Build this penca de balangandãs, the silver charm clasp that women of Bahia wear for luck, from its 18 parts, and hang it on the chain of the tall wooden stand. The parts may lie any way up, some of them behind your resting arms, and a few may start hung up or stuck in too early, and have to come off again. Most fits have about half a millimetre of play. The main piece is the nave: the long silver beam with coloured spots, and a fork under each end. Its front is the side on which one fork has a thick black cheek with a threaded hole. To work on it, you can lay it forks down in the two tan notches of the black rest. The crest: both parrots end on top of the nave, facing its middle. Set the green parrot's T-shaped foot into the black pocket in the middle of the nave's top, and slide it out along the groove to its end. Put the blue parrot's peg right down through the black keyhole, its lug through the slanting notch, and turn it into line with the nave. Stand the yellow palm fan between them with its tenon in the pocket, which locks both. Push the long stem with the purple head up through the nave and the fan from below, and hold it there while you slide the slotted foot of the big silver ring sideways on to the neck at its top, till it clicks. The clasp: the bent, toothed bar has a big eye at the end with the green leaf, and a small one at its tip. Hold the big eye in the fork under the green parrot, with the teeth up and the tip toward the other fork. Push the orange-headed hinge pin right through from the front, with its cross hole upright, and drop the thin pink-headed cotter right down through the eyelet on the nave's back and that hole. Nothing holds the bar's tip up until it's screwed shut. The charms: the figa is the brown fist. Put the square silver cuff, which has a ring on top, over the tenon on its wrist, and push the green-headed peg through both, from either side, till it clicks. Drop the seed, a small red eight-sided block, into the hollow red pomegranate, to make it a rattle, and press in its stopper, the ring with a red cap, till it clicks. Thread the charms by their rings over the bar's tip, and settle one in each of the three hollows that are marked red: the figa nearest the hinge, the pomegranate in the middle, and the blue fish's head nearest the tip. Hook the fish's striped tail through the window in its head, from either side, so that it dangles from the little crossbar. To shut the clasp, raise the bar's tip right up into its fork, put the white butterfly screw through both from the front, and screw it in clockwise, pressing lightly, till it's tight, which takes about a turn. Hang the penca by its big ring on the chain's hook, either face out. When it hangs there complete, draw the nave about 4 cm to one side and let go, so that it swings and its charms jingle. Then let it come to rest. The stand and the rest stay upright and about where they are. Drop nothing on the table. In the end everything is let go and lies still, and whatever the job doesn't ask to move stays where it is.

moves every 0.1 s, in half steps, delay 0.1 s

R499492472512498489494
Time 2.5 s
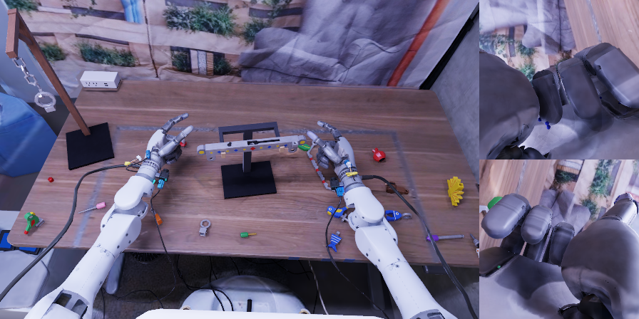C555 R555682404416491554455455423095e589657259 L463677406595492530478548585094e417657268

R499482442523496477493
R500494454515498483500
R498496452513496483495 L513478487503504514494
R495484440521494477495 L525456475503510530494
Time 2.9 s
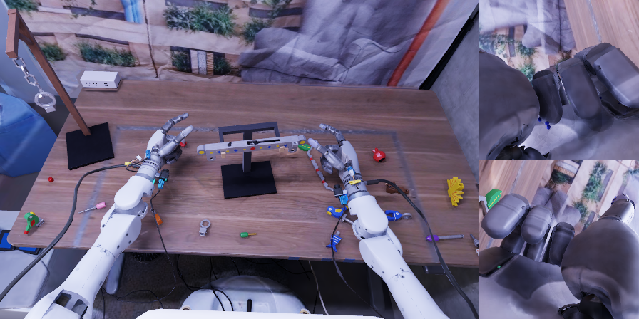C555 R555679396414495551452469418088e591657254 L464676405595493529477547585093e416656267

R501482430527496473493 L533442466506514536491
R503486432527496473495 L531446467506514538494
R503484438527496473493 L531450467506512536492
R505486444525496473495 L529450467506512536495
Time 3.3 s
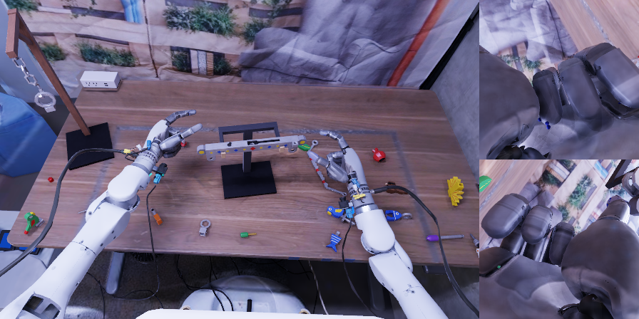C555 R554675383412502548452495412077e594656249 L470667400596515522474539588081e405651264

R506484448525496473493 L530454465506512538492
R508482450527496473495 L531456467506512538494
R508480454527496473493 L533460466506514536491
R508482458527496473495 L533460468506514536494
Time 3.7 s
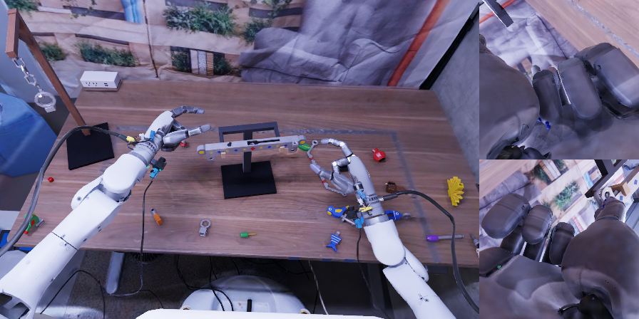C555 R554671372412511545457521412066e597655246 L476659393591539515472530591069e396642264

R508480460527498473493 L533460470508512538492
R508478464527498473495 L535462468508512538494
R506476464527496473493 L535468468506514536492
R507472468529496473495 L535470468506514536495
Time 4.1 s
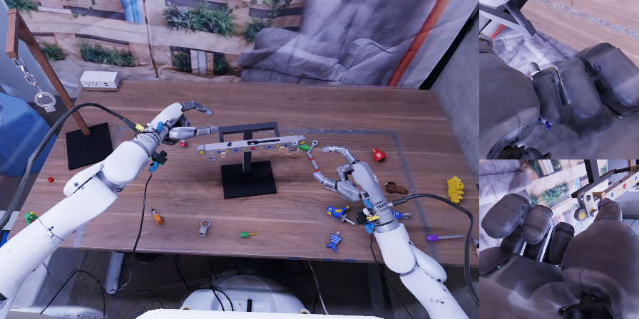C555 R554668364413520545467545417054e600653244 L482654387579560510474520594056e390634267

R507472472529496475493 L535472470506514536492
R505472474529496475495 L537472468506514536494
R505472478529496473495 L537476470508514536492
R505468480529496473500 L537478470508514536495
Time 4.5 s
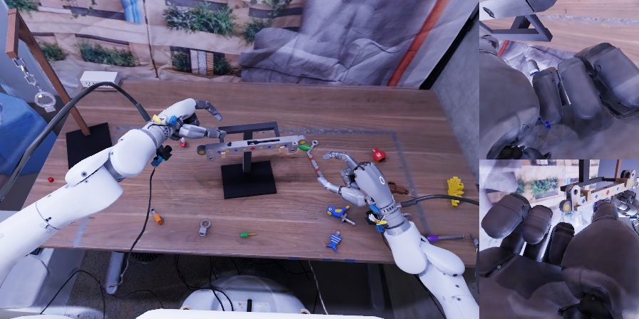C555 R554664358416528547481566427044e602651244 L488650381562578505478511597045e387626275

R505470484527496475500e524478501 L537484470506512536500
R503474488525496477500e522480501 L535486472505512532500
R502482492517496483500 L529486479505510520500
R500482496513498487500 L523498487503506512500
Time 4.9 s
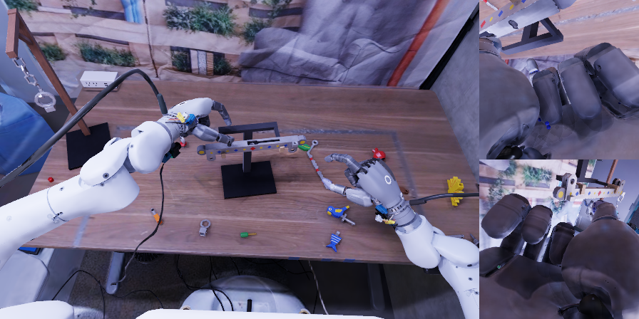C555 R554660354420534550495579439042e606648244 L494648376543590504484503599041e389620284

R500486498512500489500 L516508493502504508500
R500488498510498492500 L516512493500504506500
R502492496508498494500 L514512495500502506500
R502490498508498494500e496504500 L514512495500502506500
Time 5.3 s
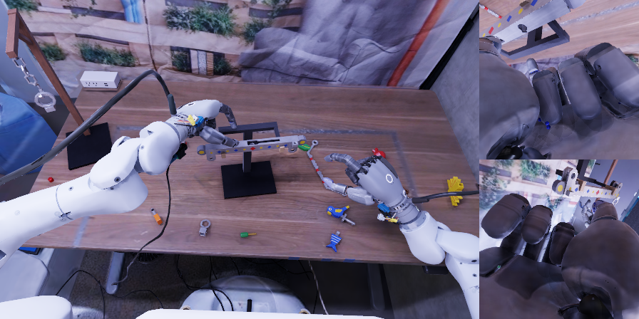C555 R554658354422535551502583445042e607647244 L496650374538593504486501599041e390619288

R500490498508500492500e494506500 L514510493
R502486500508500494500 L512510493500502504500
R502490500506500496500 L508506496
L506502498
